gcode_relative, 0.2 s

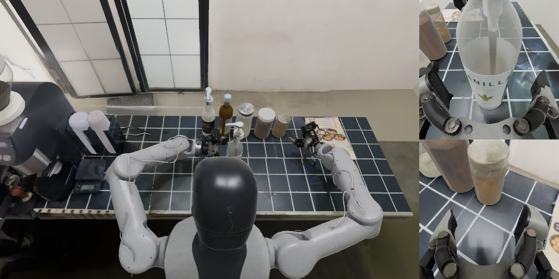R 597 -434 109, 80 46 -38, 50 -87 0, 90. L 470 -79 137, 0 -99 -14, -100 0 0, 120. Camera -135 33 1117, 57 -1 -82, 0 -100 1

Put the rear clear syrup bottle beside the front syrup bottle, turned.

T1 G91 G1 X0.0 Y0.0 Z0.0 A0.0 B0.0 C0.0 S90.8
T2 G91 G1 X0.6 Y-7.4 Z-0.9 A0.0 B0.0 C0.0 S120.6
